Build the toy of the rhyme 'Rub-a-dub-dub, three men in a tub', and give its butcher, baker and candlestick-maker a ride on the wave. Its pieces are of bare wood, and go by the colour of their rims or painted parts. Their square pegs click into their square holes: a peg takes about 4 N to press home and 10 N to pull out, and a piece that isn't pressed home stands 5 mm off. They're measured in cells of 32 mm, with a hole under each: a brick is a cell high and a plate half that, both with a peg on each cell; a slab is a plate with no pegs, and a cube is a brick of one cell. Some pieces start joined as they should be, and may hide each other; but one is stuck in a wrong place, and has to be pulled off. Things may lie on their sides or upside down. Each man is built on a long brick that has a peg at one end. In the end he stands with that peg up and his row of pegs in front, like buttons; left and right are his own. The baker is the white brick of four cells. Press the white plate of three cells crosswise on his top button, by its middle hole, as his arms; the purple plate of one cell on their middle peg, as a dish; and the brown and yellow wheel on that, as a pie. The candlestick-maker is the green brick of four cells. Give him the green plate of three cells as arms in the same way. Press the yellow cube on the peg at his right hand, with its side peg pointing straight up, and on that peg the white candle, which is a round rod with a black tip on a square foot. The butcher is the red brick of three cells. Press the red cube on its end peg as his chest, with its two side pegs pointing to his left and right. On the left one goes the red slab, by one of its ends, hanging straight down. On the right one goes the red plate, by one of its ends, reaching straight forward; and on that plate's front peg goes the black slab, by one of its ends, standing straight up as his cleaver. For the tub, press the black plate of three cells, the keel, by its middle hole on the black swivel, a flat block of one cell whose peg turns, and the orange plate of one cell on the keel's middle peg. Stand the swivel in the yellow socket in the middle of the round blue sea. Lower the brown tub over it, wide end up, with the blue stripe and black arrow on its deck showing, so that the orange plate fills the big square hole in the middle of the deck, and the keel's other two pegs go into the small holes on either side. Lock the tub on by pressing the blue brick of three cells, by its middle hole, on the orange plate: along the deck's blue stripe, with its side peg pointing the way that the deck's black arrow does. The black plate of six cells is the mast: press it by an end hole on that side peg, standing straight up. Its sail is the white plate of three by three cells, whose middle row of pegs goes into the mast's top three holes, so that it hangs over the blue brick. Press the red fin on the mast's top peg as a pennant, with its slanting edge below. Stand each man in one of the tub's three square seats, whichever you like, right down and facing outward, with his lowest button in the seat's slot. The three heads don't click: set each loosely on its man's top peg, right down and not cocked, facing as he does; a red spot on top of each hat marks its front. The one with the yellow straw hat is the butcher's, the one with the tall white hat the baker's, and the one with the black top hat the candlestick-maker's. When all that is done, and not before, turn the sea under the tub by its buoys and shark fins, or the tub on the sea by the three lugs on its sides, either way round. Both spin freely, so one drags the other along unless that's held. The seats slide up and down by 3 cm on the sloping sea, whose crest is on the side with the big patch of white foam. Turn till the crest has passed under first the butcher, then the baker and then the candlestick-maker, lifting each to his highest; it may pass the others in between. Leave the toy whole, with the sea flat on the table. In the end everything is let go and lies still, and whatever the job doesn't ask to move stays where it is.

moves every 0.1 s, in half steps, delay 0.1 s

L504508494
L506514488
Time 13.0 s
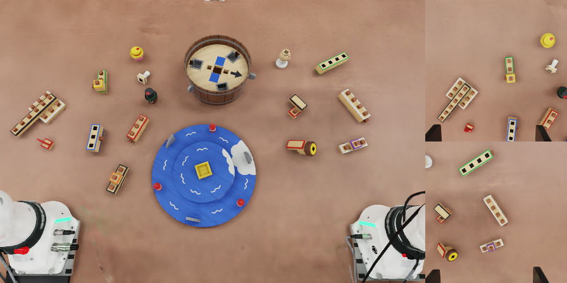C570 R632592374496599485600503495088e630545269 L383590388497600502600503502088e369544271

L515534472496502500500
L523550456494504500500
L537574431490506502467
L548592409486508502467
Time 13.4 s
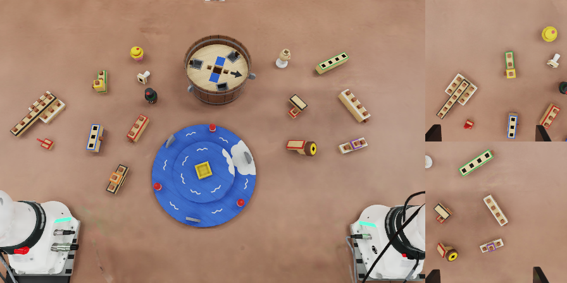C570 R632592374496599485600503495088e630545269 L384596385496600498600504501087e370544270

L556608389482510502468
L559618377480510500484
L557622373476510500500
L555624373474510501500
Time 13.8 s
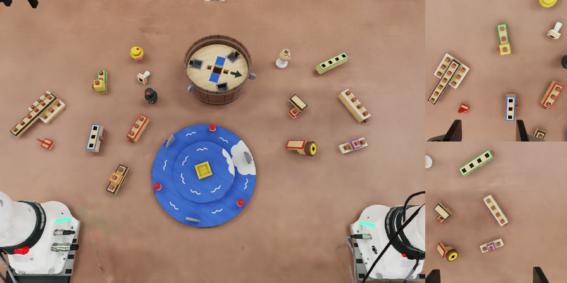C570 R632592374496599485600503495088e630545269 L392612372493599486600506494055e371544265

L555624375472512503500
L556622379472512503500
L558622381470514503500
L558622383470512503500
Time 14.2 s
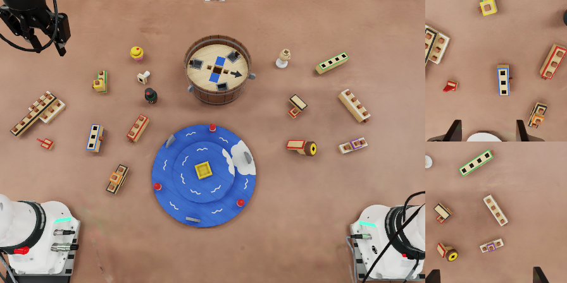C570 R632592374496599485600503495088e630545269 L399632354489595470599507485055e373544263

L560624387468512503500
L562626389466512503500
L564630393466512503500
L564632393466510503500
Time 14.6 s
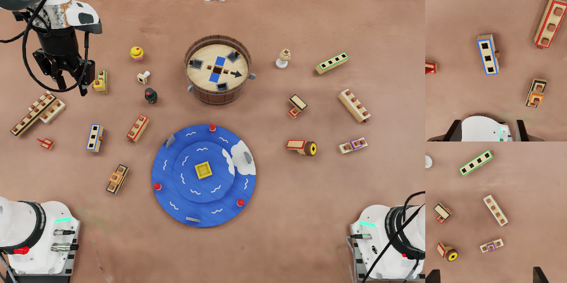C570 R632592374496599485600503495088e630545269 L406650337483588456597506475055e374544266

L564632393466510503500
L564632391468508503500
L562628393470506503500
L562626393472506503500
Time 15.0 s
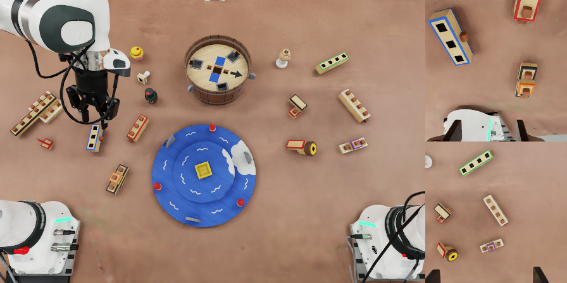C570 R632592374496599485600503495088e630545269 L414669321477579444594504467055e377546277

L554614401478504502500
L548604409482502500500
L532584423488498500500
L519568436492498500500
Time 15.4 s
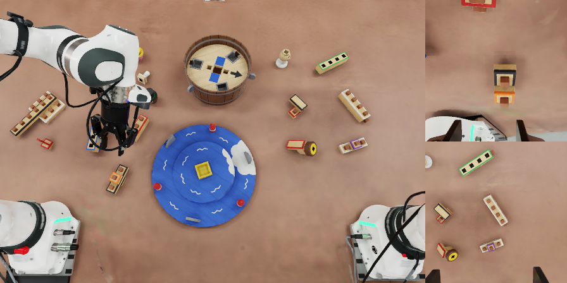C570 R632592374496599485600503495088e630545269 L421687307473572436592500462055e380551289

L509546452496496502500
L503530464
L504514478
L506506486
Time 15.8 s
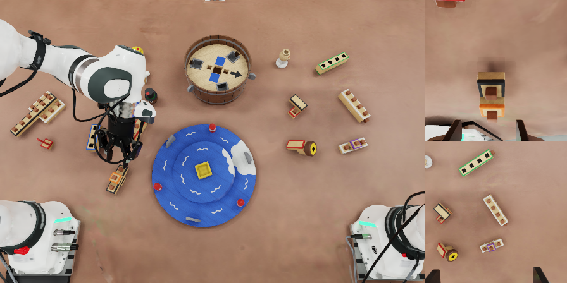C570 R632592374496599485600503495088e630545269 L421694300473570434592499461055e382554295

L508502490
L508500492
L508500492
L508500492
L508500492
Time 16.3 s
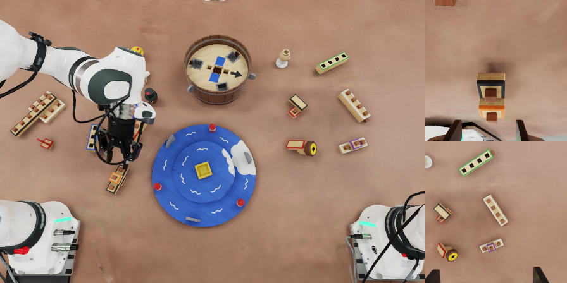C570 R632592374496599485600503495088e630545269 L421695300473570434592500462055e382554295

L506500492
L502498494
hold
hold
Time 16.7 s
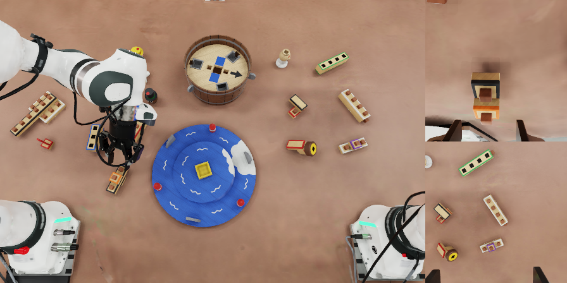C570 R632592374496599485600503495088e630545269 L422695298473570434593500463055e382554294

L498496502
L498496502
L498496502
L498496502
L498496502
L496498502
hold
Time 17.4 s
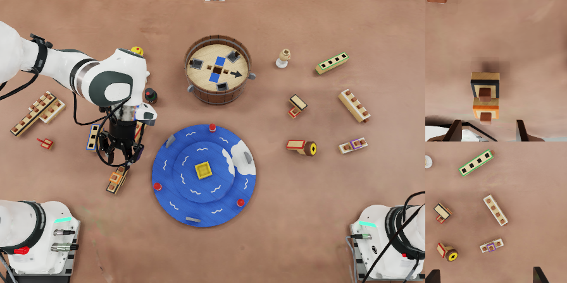C570 R632592374496599485600503495088e630545269 L422695299474570434593500463055e382554294

hold
hold
hold
hold
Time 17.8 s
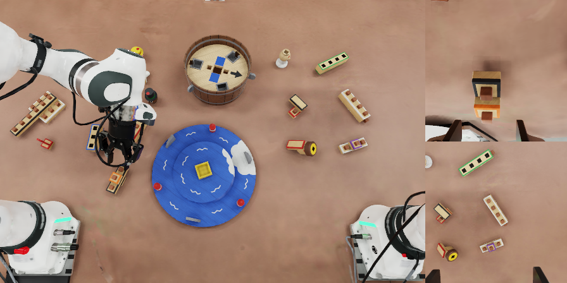C570 R632592374496599485600503495088e630545269 L422695298473570434593501463055e382554294

hold
L496506494
L492512488
L485526474
L481538464500502498500
L485532468
L487532468
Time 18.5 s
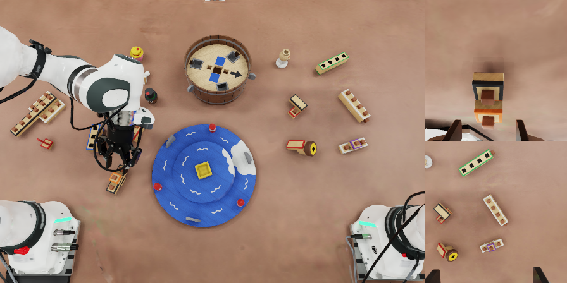C570 R632592374496599485600503495088e630545269 L420698295473571434593501463055e382554294

L493530470
L495530472
L500526476
L502524478
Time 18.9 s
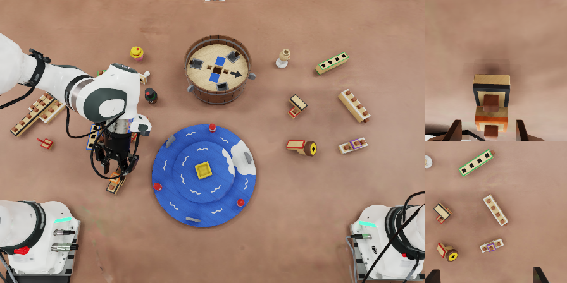C570 R632592374496599485600503495088e630545269 L417702291474571435593501464055e382554294

L506524480
L506524480
L508524480496504498500
L508524480496504498500
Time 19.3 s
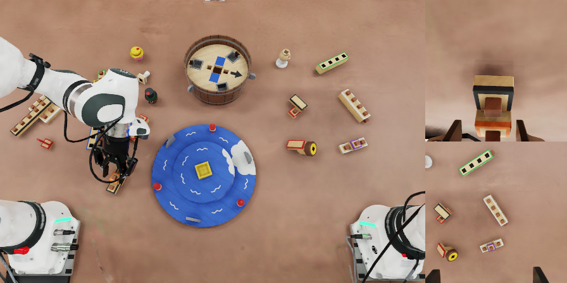C570 R632592374496599485600503495088e630545269 L416703290474572435593501464055e382554294

L508526478494504498500
L508524482494502498500
L510520486494502498500
L512518490494502498500
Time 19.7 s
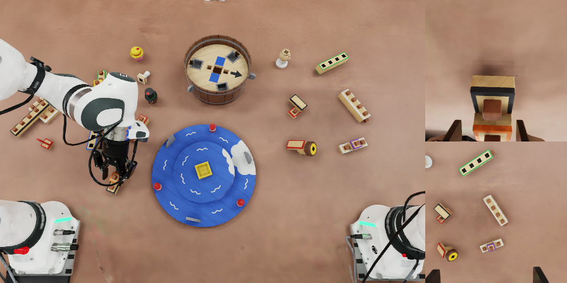C570 R632592374496599485600503495088e630545269 L415705288474572436593501463055e383554294

L512514492
L512514492
L512514492
L512514494
L512510496
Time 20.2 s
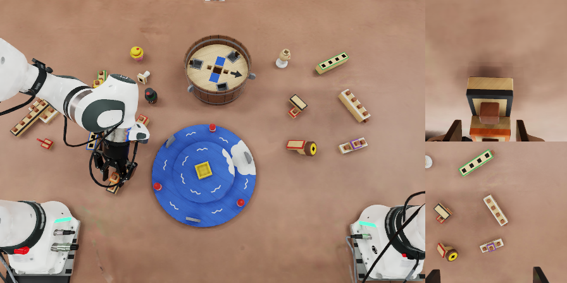C570 R632592374496599485600503495088e630545269 L415706287474571435593501463055e383555295

L510506502
L506502506
L500498508
L496496506
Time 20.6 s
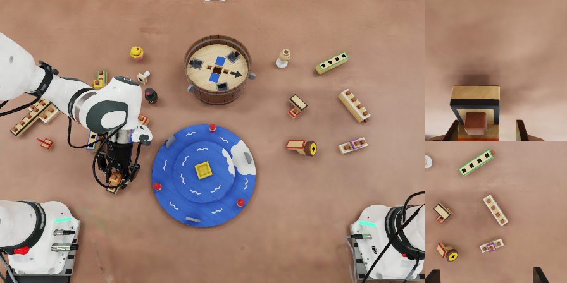C570 R632592374496599485600503495088e630545269 L417707286474570433593499463055e384556298

L492496504
L492496502
L492496502
L492496502
L492496500
L492496500
L494496500
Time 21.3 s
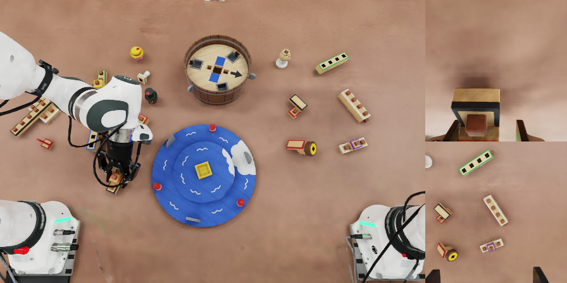C570 R632592374496599485600503495088e630545269 L417707287474570433593499463055e384557298

L496496502
L496496502
L498496502
L498496502
L498496502
L498496502
hold
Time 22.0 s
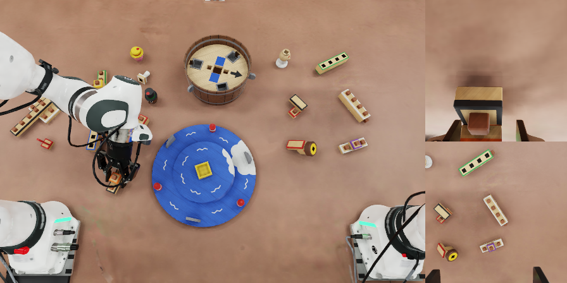C570 R632592374496599485600503495088e630545269 L417707287474570434593499463055e384557298

hold
hold
hold
L498502496
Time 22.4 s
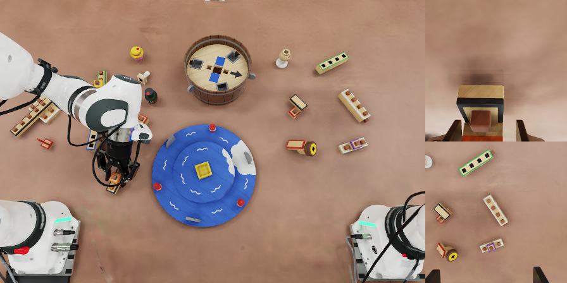C570 R632592374496599485600503495088e630545269 L417707287473570434593500462055e383556297

L498502496
L498502496
L498502494
L498502496
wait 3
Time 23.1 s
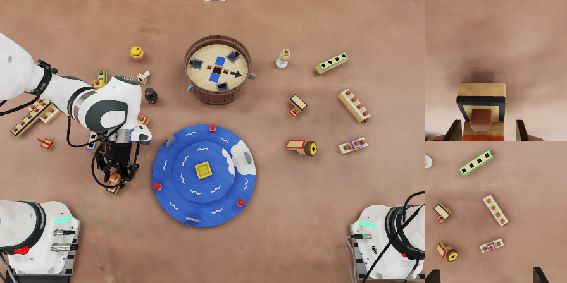C570 R632592374496599485600503495088e630545269 L416707286473570434593500462055e383556297

hold
hold
hold
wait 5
L500500500500500500460
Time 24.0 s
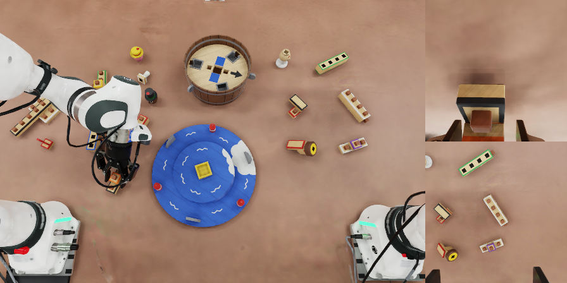C570 R632592374496599485600503495088e630545269 L416707287473570434593500462055e383556297

L502500500500500500460
L502500500500500500460
L502500500500500500462
L502500500500500500468
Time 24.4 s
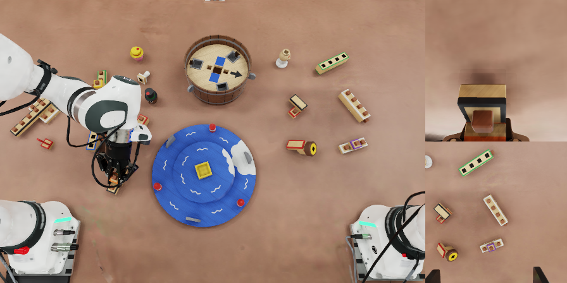C570 R632592374496599485600503495088e630545269 L416707287473570434593500462031e383556297

L502500498500500500468
L502500498500500500468
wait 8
L500490500
L500480500
L500454500
L498428500
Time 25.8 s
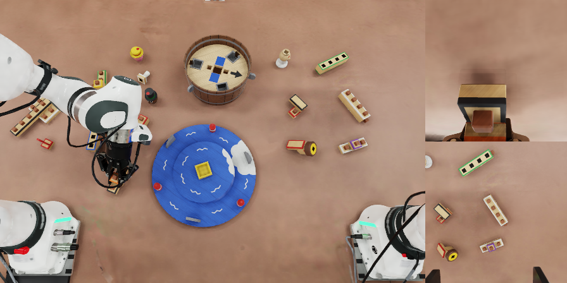C570 R632592374496599485600503495088e630545269 L417706287473571435592500462031e383555296

L520416500498494500490
L542412505500488500490
L586422508500478500490
L622430511498468500490
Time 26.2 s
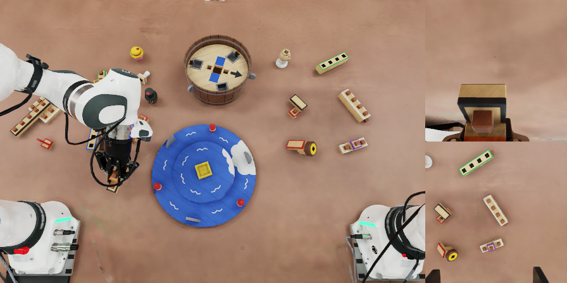C570 R632592374496599485600503495088e630545269 L421697286475572435593500464031e383551288

L654438515496456502490
L672442514492448504490
L682448514490444504490
L686454514488440504490
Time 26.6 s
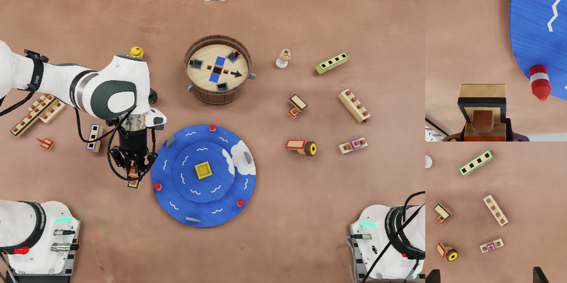C570 R632592374496599485600503495088e630545269 L441688288490574434599498483031e384550284

L688460514486440504490
L690468518488440502490
L680476518488448502490
L670482518488454502490
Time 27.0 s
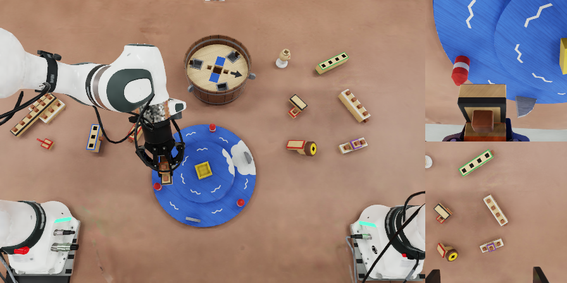C570 R632592374496599485600503495088e630545269 L466681289508574433599498510031e386551286

L646490517486464502490
L628496517486470500490
L596512516486478500490
L574526516486482500490
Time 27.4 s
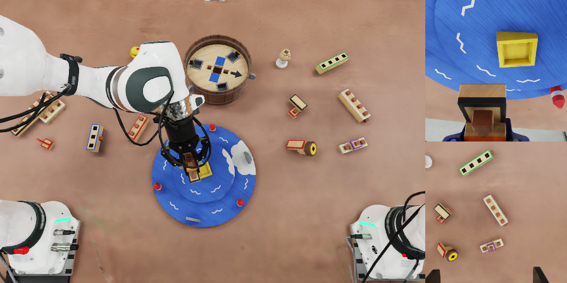C570 R632592374496599485600503495088e630545269 L485679290518574435597498525031e390554290

L550538515486486502490
L536546513488488502490
L528550513488490502490
L524550514490492502490
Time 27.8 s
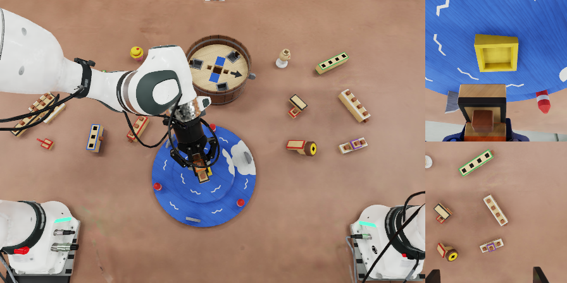C570 R632592374496599485600503495088e630545269 L490683290521573435596497528031e393557294

L522546516490494502490
L520542516492494502490
L518532516492496502490
L516524516494496502490
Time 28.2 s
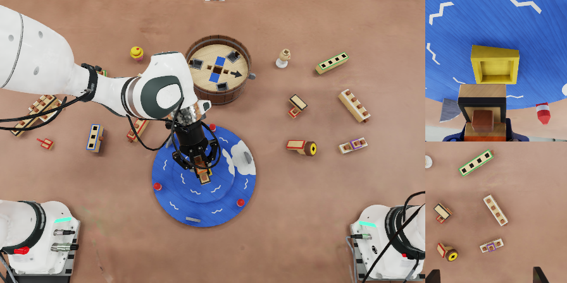C570 R632592374496599485600503495088e630545269 L491688290522572434595499530031e394560298

L516518518494498502490
L516516518494498502490
L514514518494498502490
L514516516494498502490
